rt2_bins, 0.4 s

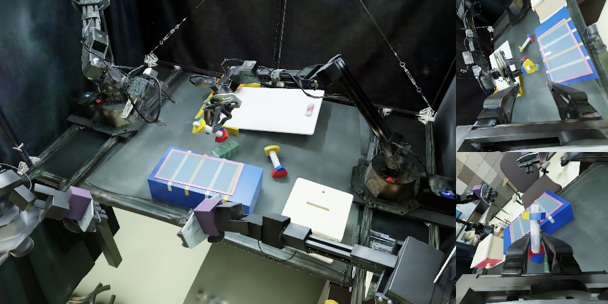R -69 67 135, -93 1 -36, 23 79 -57, 20. L -137 166 223, 34 -67 -66, -83 12 -54, 62. Camera -799 -279 800, 68 27 -68, 37 -93 0

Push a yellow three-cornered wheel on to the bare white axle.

0 136 146 104 170 40 132 255 114 158 139 128 128 107 1
